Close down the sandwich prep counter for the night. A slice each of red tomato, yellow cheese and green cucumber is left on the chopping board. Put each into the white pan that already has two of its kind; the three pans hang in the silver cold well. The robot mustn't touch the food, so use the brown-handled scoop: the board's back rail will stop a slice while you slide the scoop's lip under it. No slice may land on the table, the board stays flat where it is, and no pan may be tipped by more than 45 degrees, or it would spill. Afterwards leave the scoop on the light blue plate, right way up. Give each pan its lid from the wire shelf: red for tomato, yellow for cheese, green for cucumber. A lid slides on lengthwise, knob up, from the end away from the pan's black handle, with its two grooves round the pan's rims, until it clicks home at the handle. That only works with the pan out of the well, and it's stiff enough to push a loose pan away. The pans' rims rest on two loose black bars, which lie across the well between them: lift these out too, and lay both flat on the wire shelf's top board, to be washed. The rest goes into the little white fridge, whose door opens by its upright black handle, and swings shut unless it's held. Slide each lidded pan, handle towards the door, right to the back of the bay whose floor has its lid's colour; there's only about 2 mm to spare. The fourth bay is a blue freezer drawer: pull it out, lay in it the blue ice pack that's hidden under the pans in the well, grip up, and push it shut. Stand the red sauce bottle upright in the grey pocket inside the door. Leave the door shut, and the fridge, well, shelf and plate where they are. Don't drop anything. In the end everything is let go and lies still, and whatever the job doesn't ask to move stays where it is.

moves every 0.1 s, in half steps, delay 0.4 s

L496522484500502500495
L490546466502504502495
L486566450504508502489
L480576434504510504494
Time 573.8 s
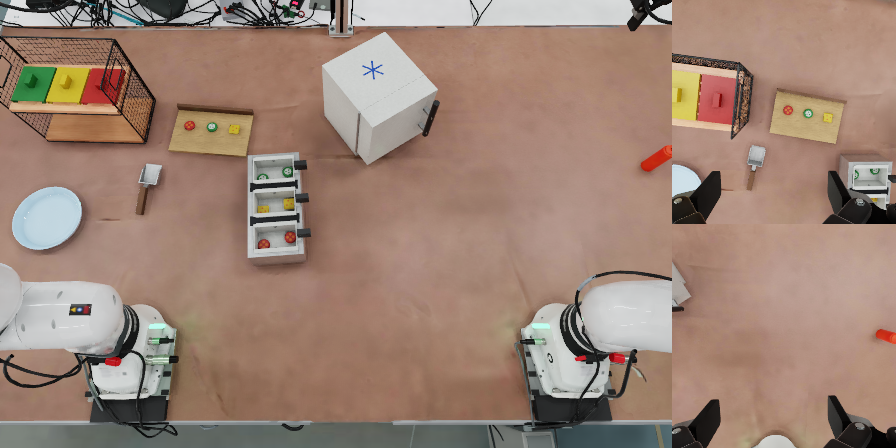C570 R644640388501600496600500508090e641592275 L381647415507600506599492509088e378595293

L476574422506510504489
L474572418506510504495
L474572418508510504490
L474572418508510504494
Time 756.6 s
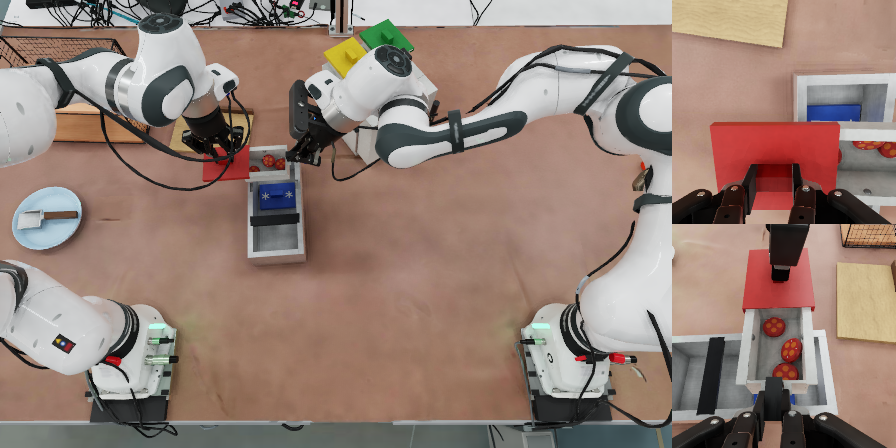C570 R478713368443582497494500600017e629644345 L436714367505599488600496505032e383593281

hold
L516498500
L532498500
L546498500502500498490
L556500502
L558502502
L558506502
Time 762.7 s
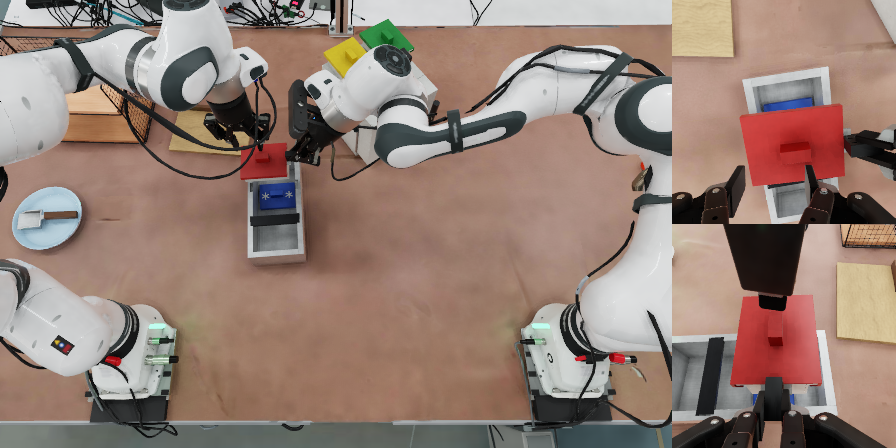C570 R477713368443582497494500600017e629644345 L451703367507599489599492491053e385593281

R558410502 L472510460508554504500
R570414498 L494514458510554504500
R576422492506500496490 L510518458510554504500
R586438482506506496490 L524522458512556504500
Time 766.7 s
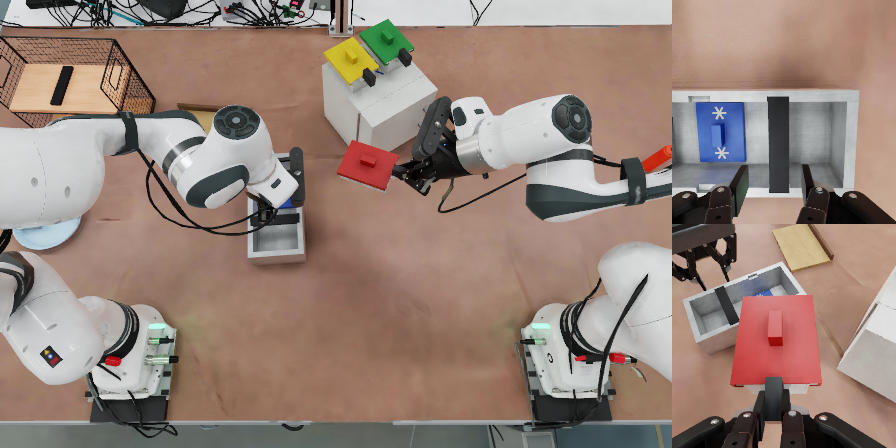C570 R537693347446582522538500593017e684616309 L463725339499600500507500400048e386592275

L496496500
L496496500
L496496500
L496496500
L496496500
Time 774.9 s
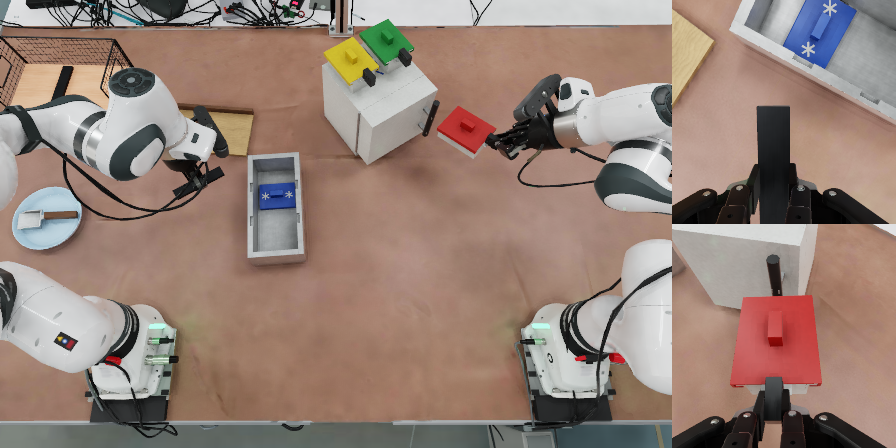C570 R598710377458584536566501575017e712635278 L418721355498600499555500416026e374592264

R516498518508496502490 L416482540502464498490
R496490502508494502490 L414480544502464500490
R488490494508492502490 L414478546502462500490
R488490492506492502490 L414478548502462500490
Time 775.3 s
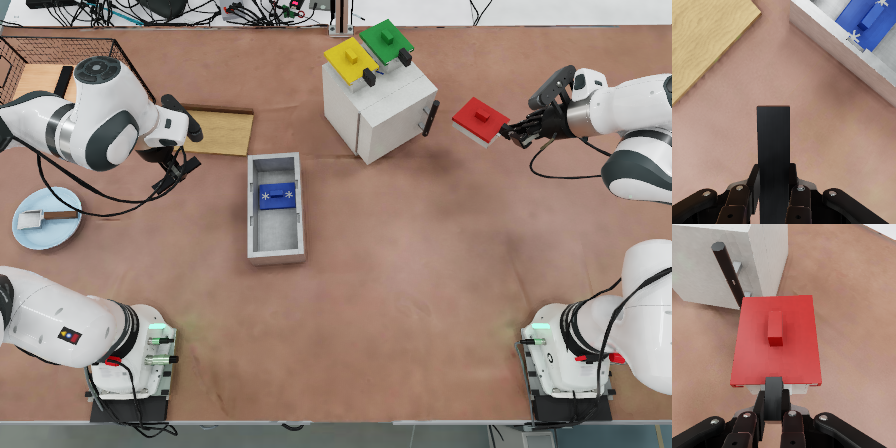C570 R609714386459584537569501572017e714638277 L405720360499600499568500427026e373592262

R488490492506492502490 L414478550502462500490
R488490492506494502490 L414480550502462500490
R490492492504496502490 L414484552502462500490
R494494492 L412486554500464500490
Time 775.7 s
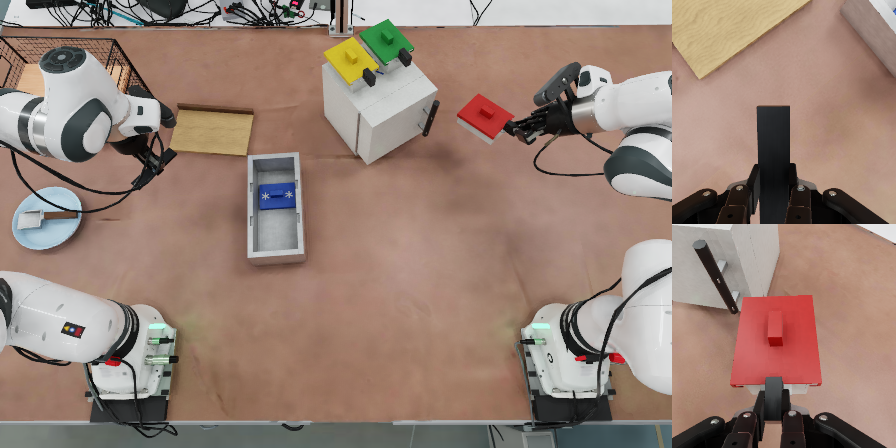C570 R611715388460583538569501572017e715639277 L391719364499600499580500439026e372592261

R498496496 L410490556500464502490
R502498498 L408492558498462502490
R506500500 L406496560498462502490
R506500500 L406496562496462502490
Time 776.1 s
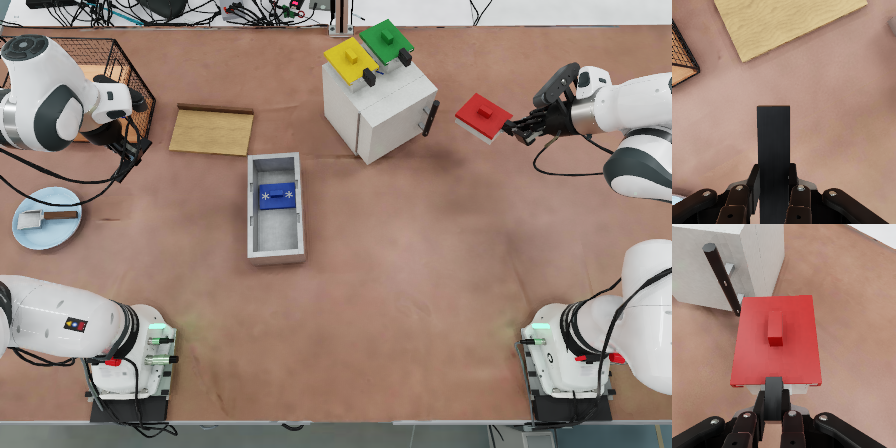C570 R610714388458582538567500574017e715641277 L379715368500600501589500454026e372592261

R506500498 L406498564496464502490
R506500498 L410498572496466502490
R506502498 L414500578498466502490
R504502498 L424502590498470500490
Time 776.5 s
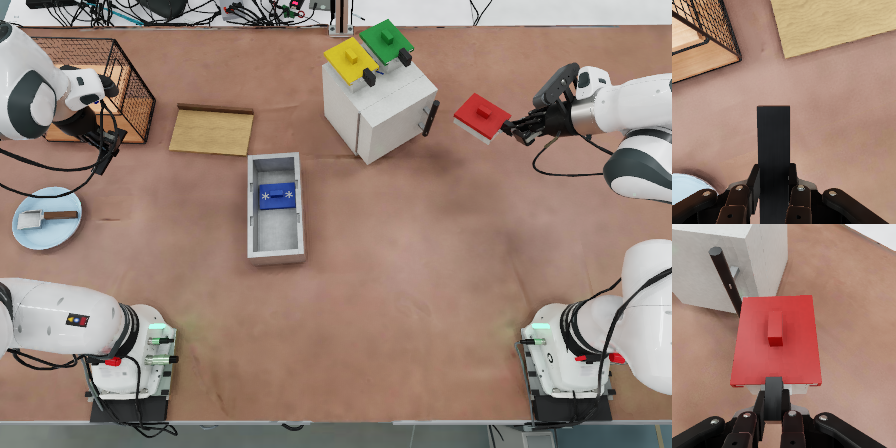C570 R609713387457582538567500575017e716641277 L365713372500600501595500469026e372592264

L432504598498472500490
L446508608498478498490
L454510614498480498490
L464514620498484498490
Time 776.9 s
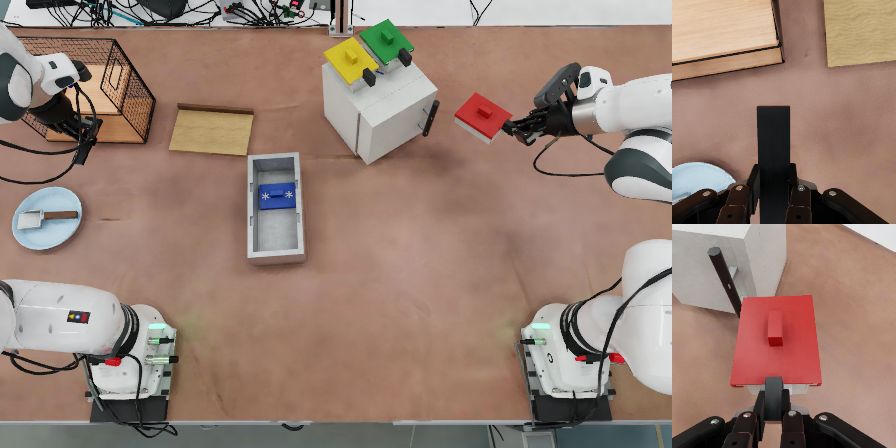C570 R610713387457582539567500574017e716641277 L352711379499600501599501483026e372592272

L470516624498488498490
L474518626498492498490
L478518628498494496490
L478518628
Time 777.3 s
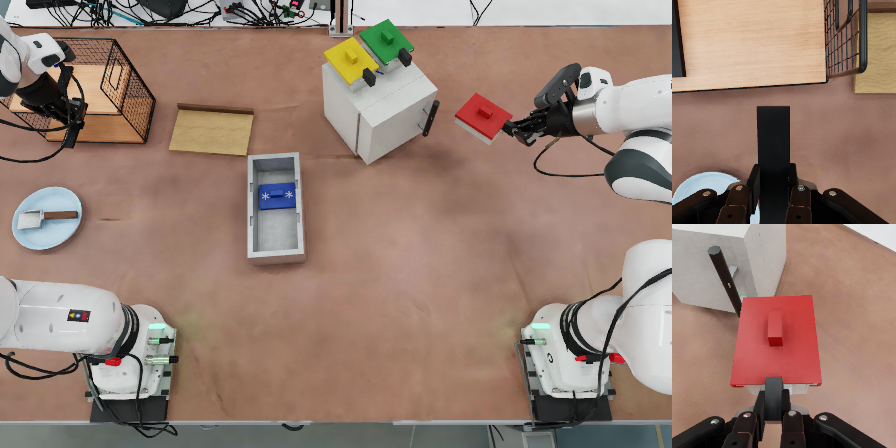C570 R610713387457582539567500574017e716641276 L344710390498600501600502492026e372593283

L478518628
L480520624
L484520616
L490522602
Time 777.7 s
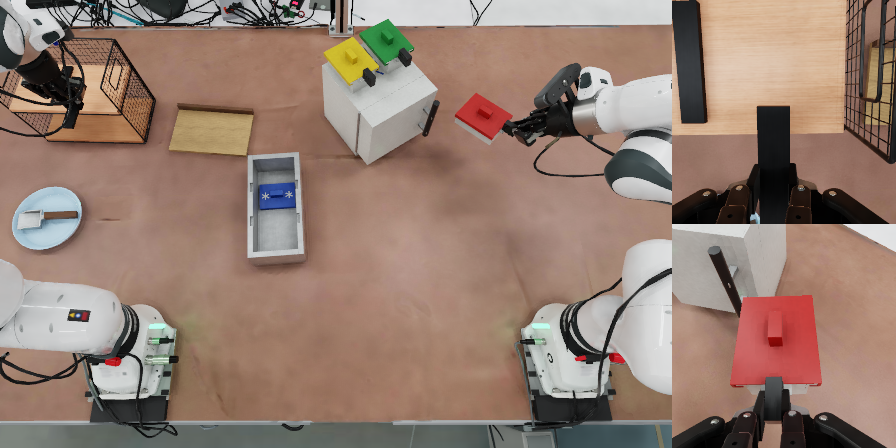C570 R610713387457582539567500574017e716641276 L341711404498600500600502495026e373597297

L494534580
L498542562
L502546546
L504544538
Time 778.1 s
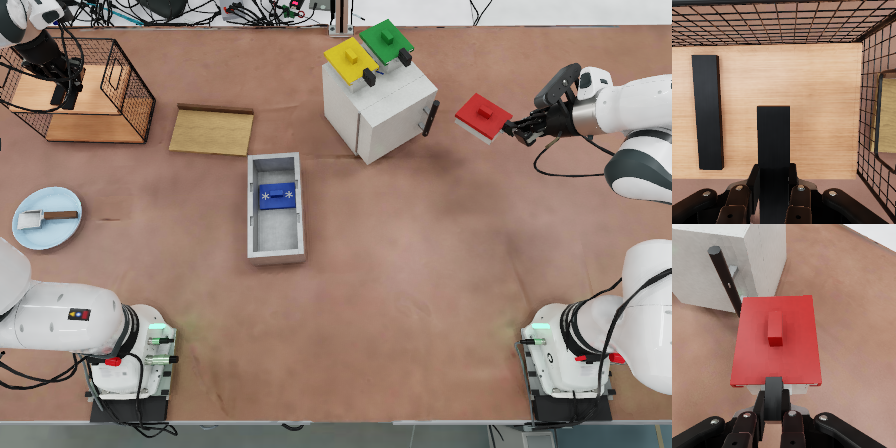C570 R610713387457582539567500574017e716641276 L337711417498600500600502496026e373602309

L506540536
L506536536
L504536536
L504536536
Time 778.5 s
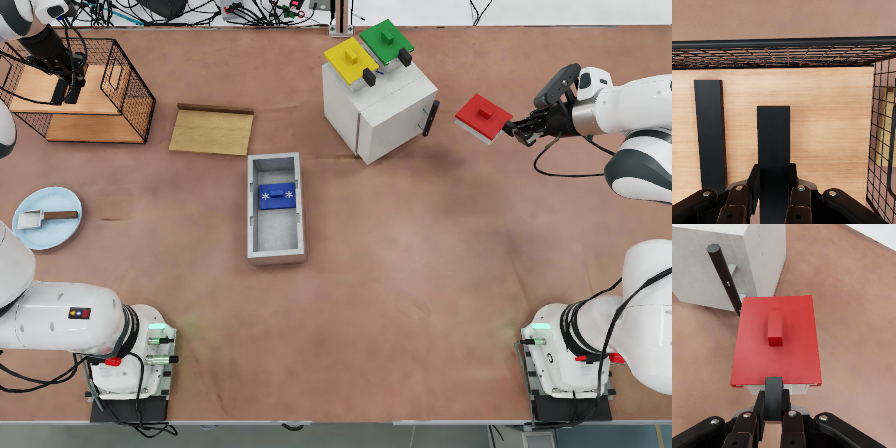C570 R610714387458582539567499574017e715641276 L336714422498600499600502496026e373606315

L504536536
L504532534
L504526534
L504522534
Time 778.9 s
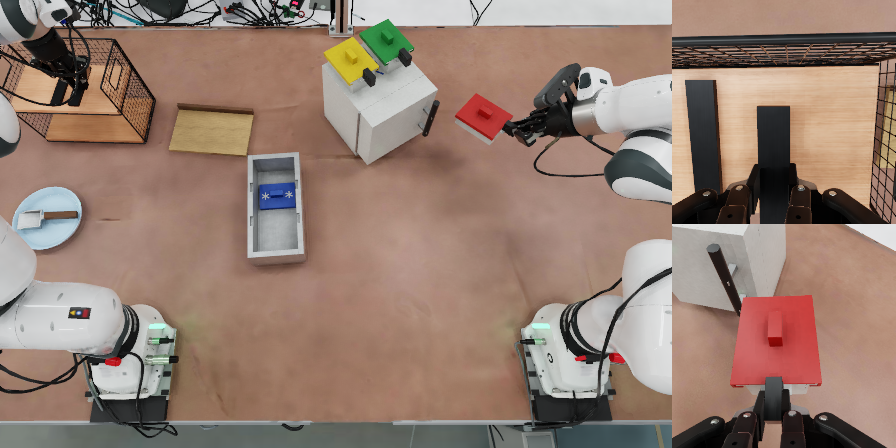C570 R610713387458582539567499574017e715641276 L336717422498600497600501496026e373607317

L504520534
L504520534
L502520528
L500516520
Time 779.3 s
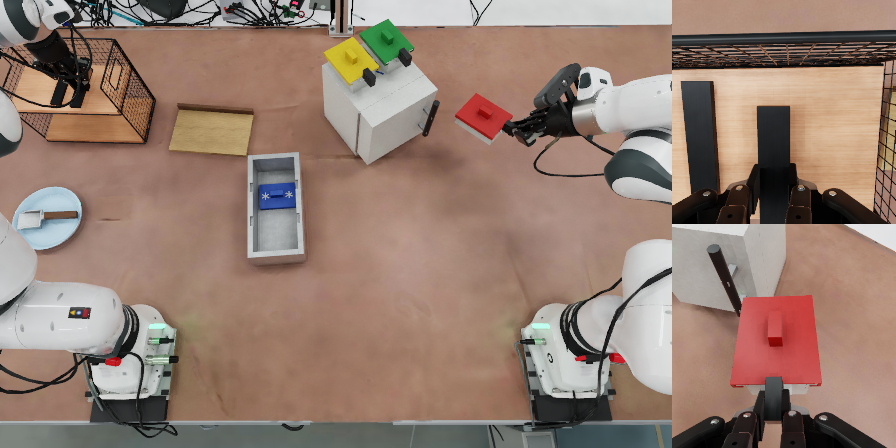C570 R610713387458582539567499574017e715641276 L336719422498600497600501496026e373608318

L500508512
L500500504
L500494500
L500492496
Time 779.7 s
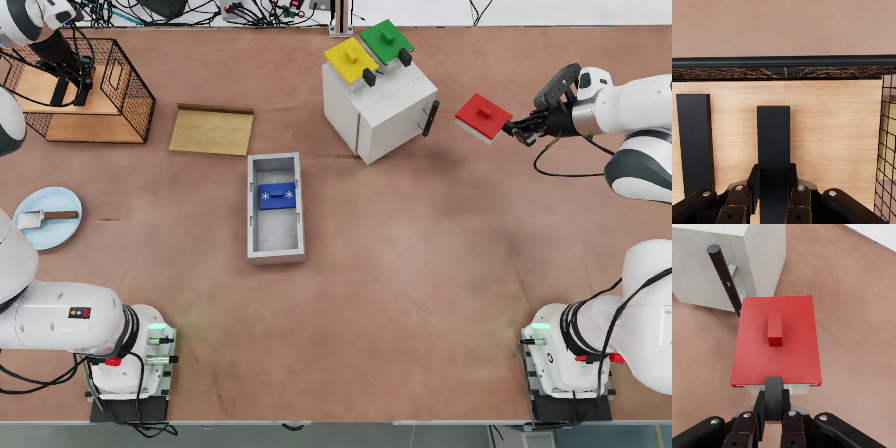C570 R610713387458582539567499574017e715641276 L337721426500600500600500496026e373609319

L502494494
L502496492
L502496492
L502496492
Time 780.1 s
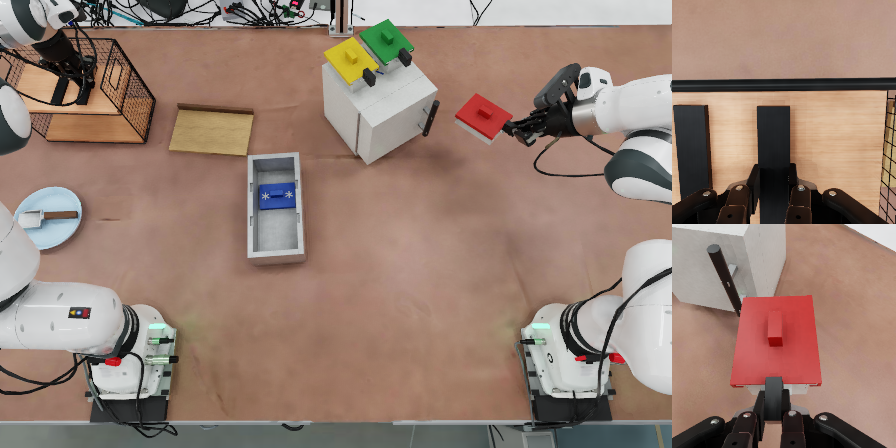C570 R610713387458582539567499574017e715641276 L336722428500600500600500496026e373610321

L502496492
L502496492
L502498492
L502500492
L502500492
L502502492
L502500494
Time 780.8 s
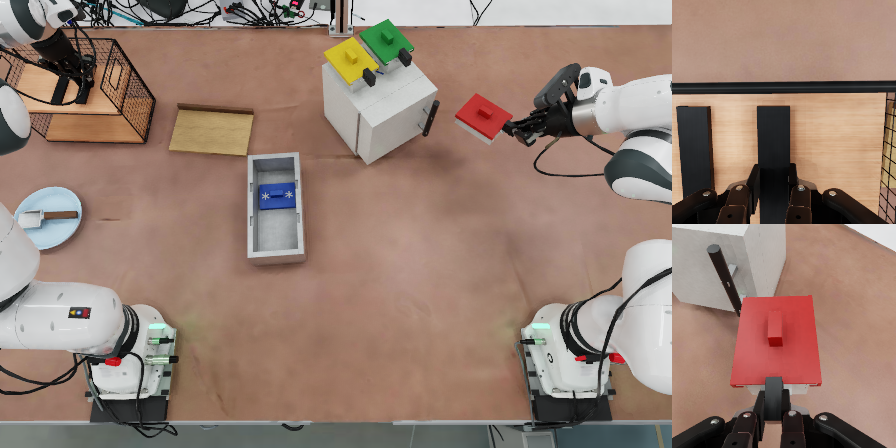C570 R610713387458582539567499574017e715641276 L336721428500600500600500496026e373610321

hold
hold
hold
hold
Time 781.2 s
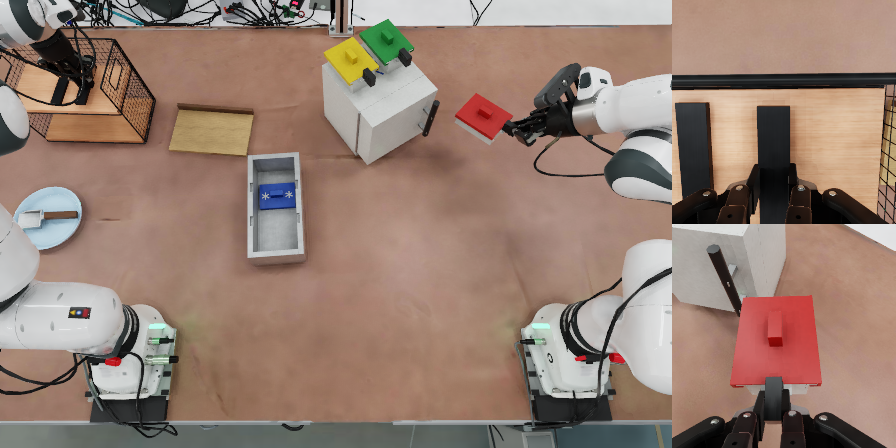C570 R610713387458582539567500574017e715641276 L336721427500600500600500496026e373610321

hold
L500502502500502502521
L500502502500502502521
L500502502500500502521
L500500502500500502513
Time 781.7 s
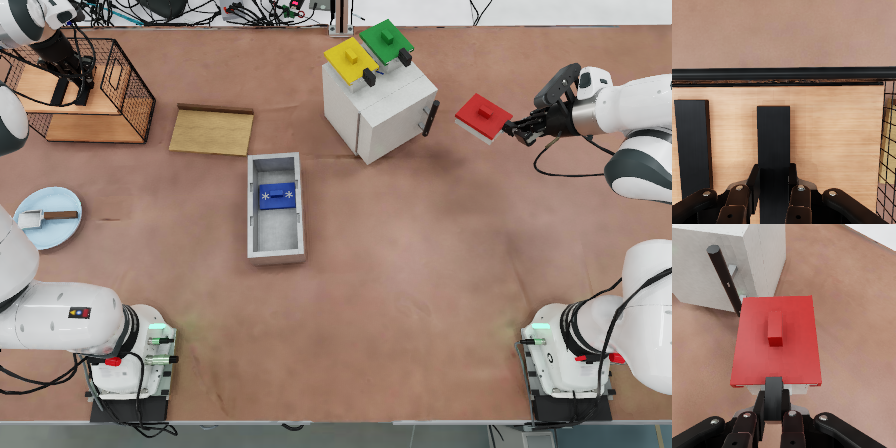C570 R610713387458582539567500574017e715641276 L337721426500600500600500496026e373609320

hold
hold
hold
L496502500
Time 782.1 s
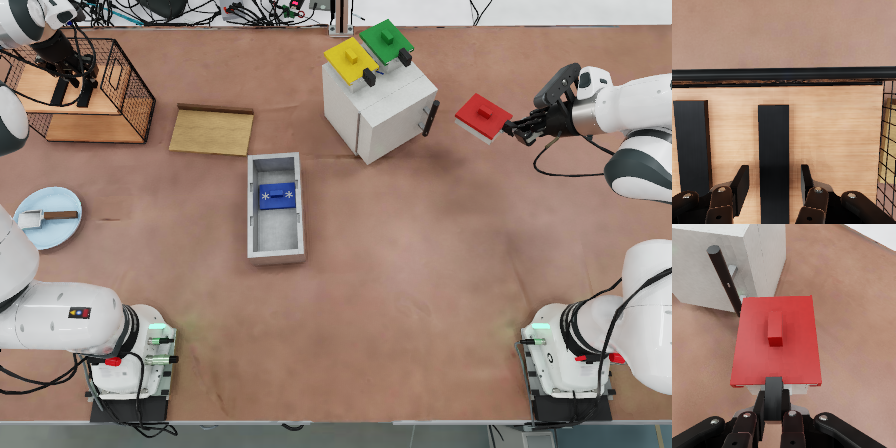C570 R610713387458582539567500574017e715641277 L337721426500600500600500496047e373609320

L496502500
L496500500
L496502500
L496472500
L496442500
L498428480
L504422458
L508442430
L512466406
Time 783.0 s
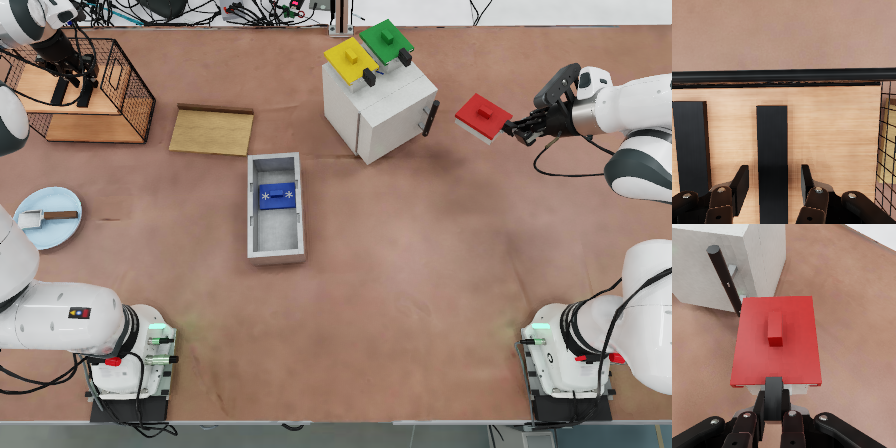C570 R610713387458582539567500574017e715641277 L337720427500600500600500495047e373609319

L516486392
L518494386
L518496390
L520494394
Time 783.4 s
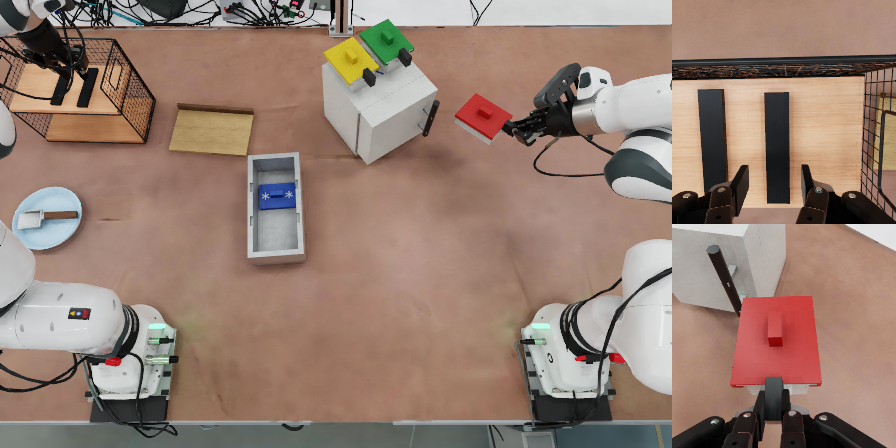C570 R610713387458582539567500574017e715641277 L337710423499600501600501495047e373604313

L524492396502500500500
L526492398502502500500
L536492404504506500500
L546494410504510500500
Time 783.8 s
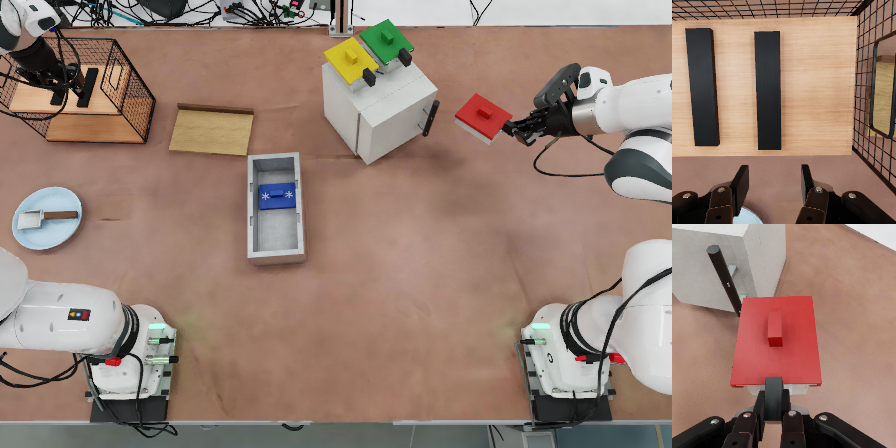C570 R610713387458582539567500574017e715641277 L338710407500600498600500495047e373598301

L562496424504516502500
L574496434506520502500
L584498450506526502500
L590500462506528502500
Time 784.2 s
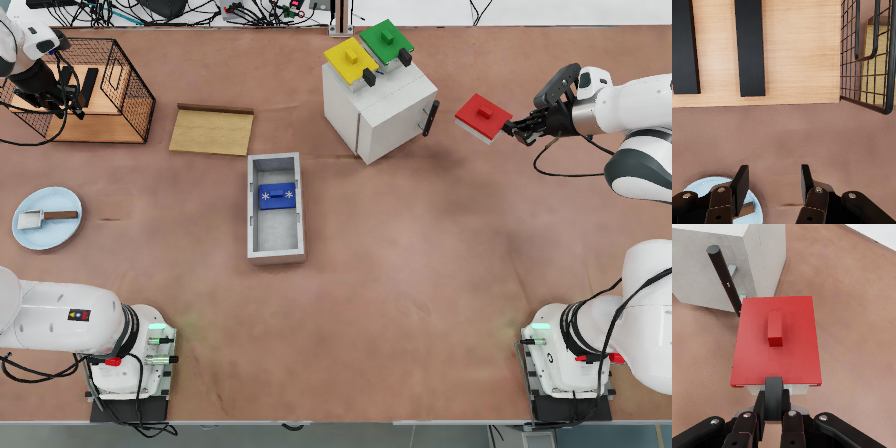C570 R610713387458582539567500574017e715641277 L342710392500600497600500493047e372594288

L592502472504532502500
L590502482504534502500
L588504486504536502500
L588504490504536502500
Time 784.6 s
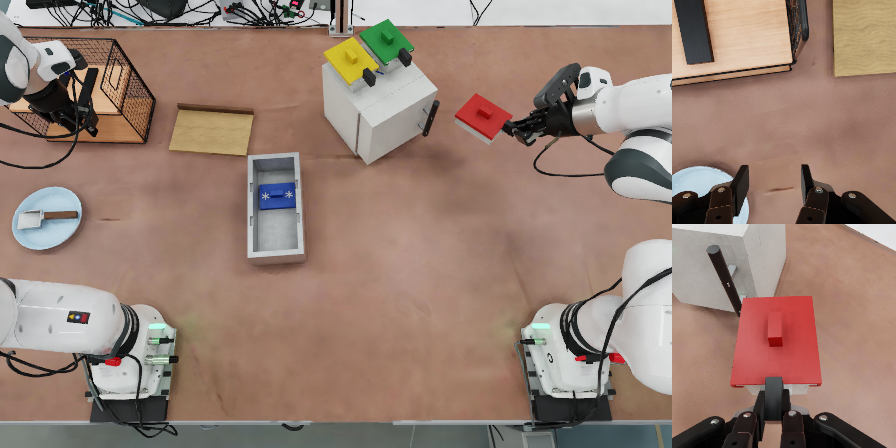C570 R610713387458582539567500574017e715641277 L353711382500600498598499483047e372592277

L588504488504536502500
L588502488504536500500
L588500488504536500500
L590500490506536500500
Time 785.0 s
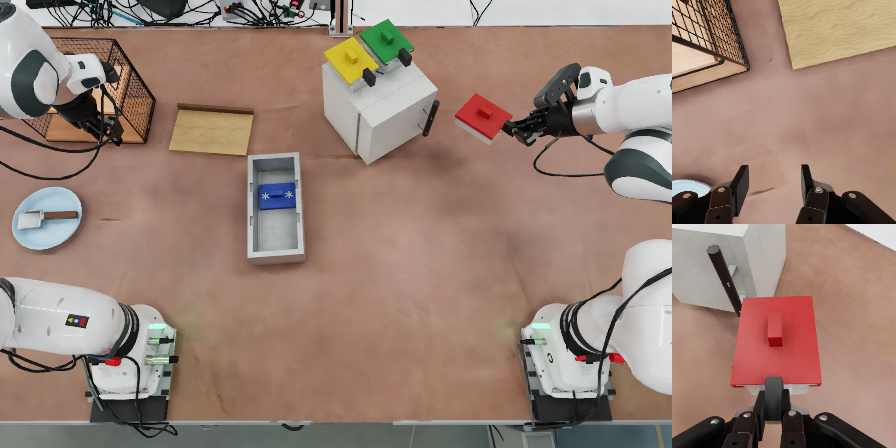C570 R610713387458582539567500574017e715641277 L368713378500600498594499467047e373592272

L592500490506536498500
L594502490504536498500
L594502488504536498500
L596502490502534498500
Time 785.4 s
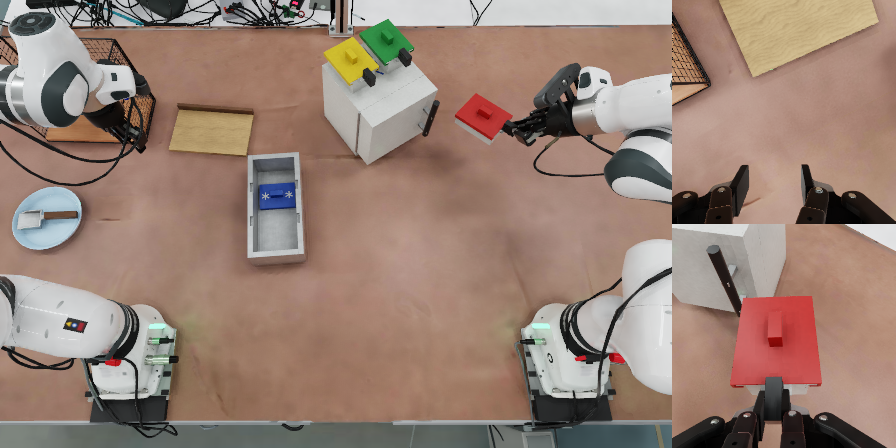C570 R610713387458582539567500574017e715641277 L382715376499600498587500451047e374592271

L598504490502534496500
L600506490502534496500
L600508492502534494500
L602512492500534494500
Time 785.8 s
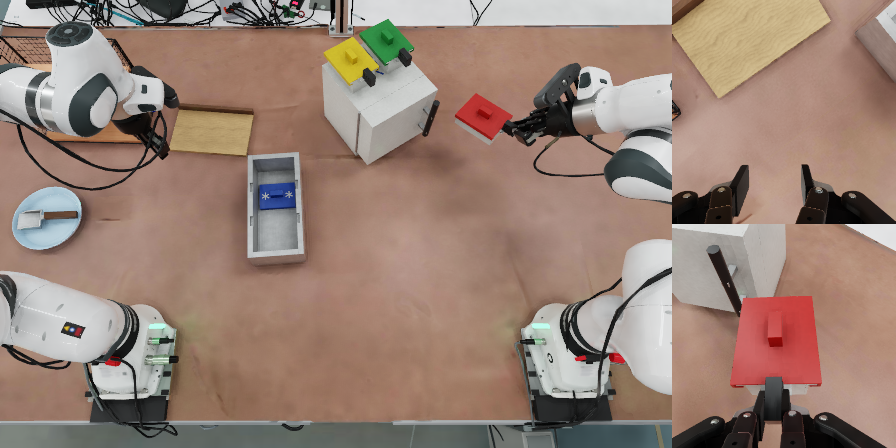C570 R610713387458582539567500574017e715641277 L395717373498600499577501436047e375592271

L604514494500534494500
L606516496498534496500
L608518498498534496500
L610516500498534496500
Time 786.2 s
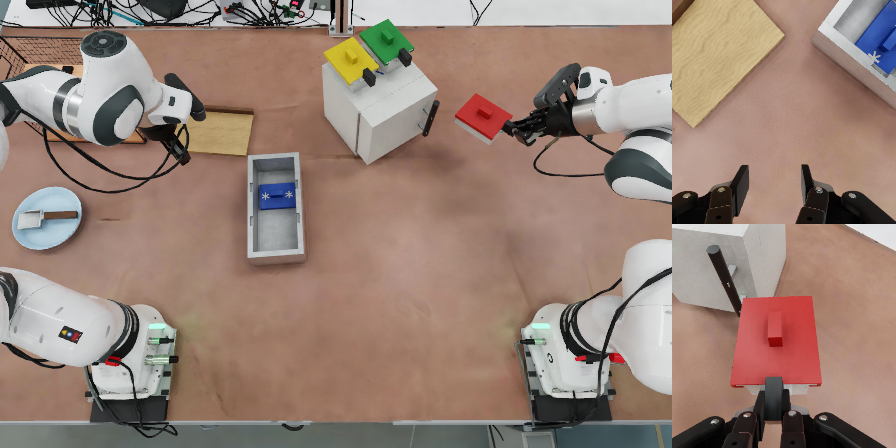C570 R610713387458582539567500574017e715641277 L409718371497600500564502424047e377592271

L612516502498532494500
L612516502496532494500
L614516502496534496500
L614516502496534496500
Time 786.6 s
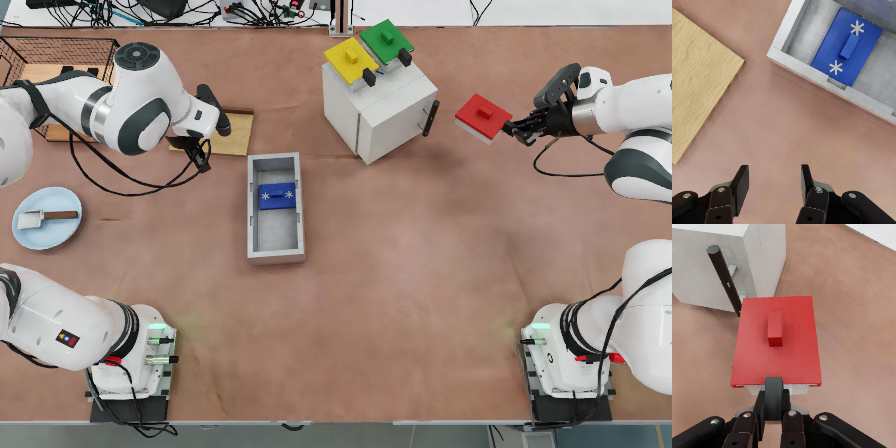C570 R610713387458582539567500574017e715641277 L422720367497600501550503413047e379592273

L616516502496534496500
L616516502496534496500
L588512506496524496500
L582512506496520496500
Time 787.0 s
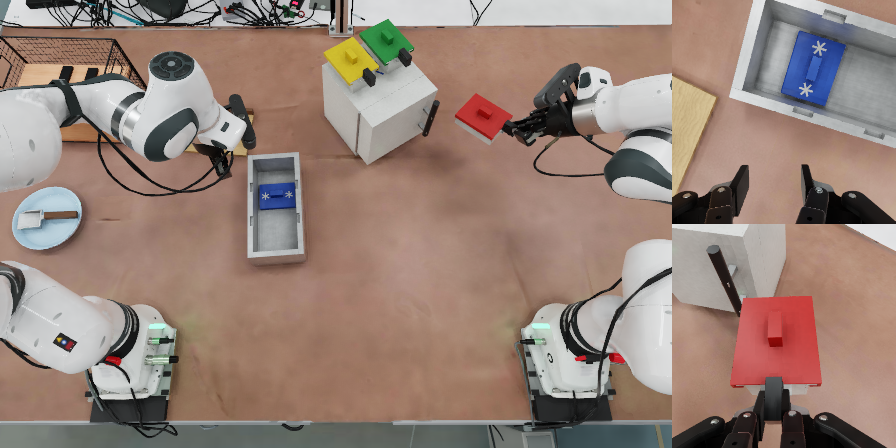C570 R610713387458582539567500574017e715641277 L436722365497600502534503406047e383592277

L574512508496520496500
L572512508496520496500
L562510508496516496500
L550518510498510496500
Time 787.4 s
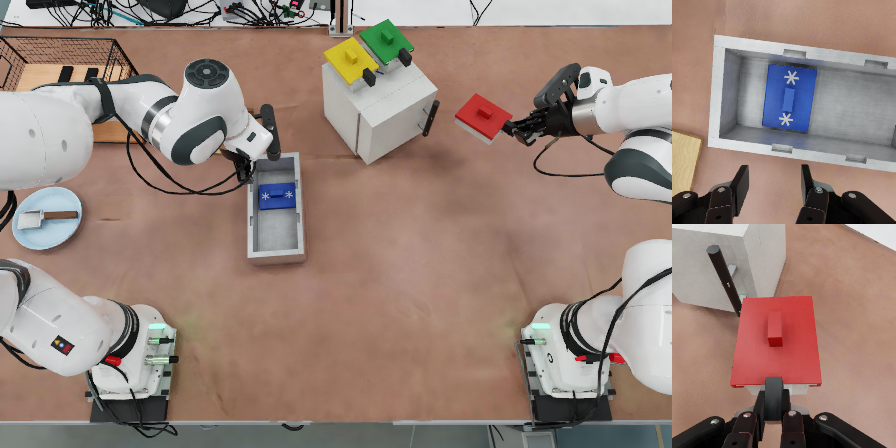C570 R610713387458582539567500574017e715641277 L449724363497600502519502402047e388593282

L540524510498508496500
L534526510498506496500
L532526510498506496500
L530524510498506496500
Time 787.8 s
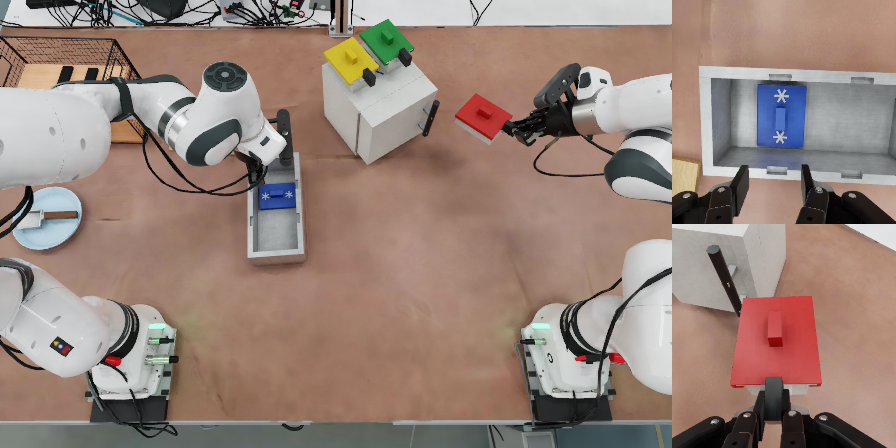C570 R610713387458582539567500574017e715641277 L456725362498600501511502401047e391594285

L530522510498506496500
L530520510498506498500
L528520510
L526514512
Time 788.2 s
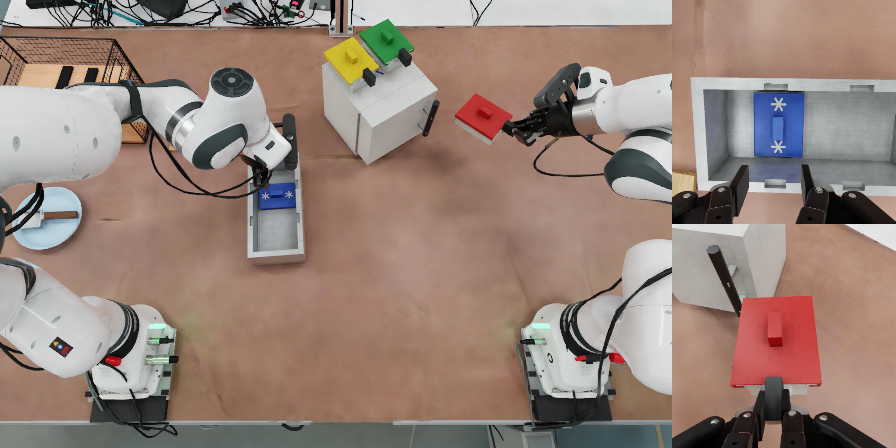C570 R610713387458582539567500574017e715641277 L458728362498600501509501400047e393595287

L524510514
L522504514
L520502514
L520502514
